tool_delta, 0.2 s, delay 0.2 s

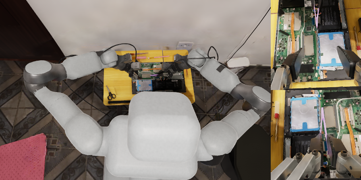R 146 1190 478, -57 82 2, 3 0 100, 12. L 36 1170 473, 57 82 2, 4 0 -100, 55. Camera 1285, 0 95 30, 100 0 0

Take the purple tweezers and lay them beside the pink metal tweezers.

R477491489491500514488 L474505465501499500545
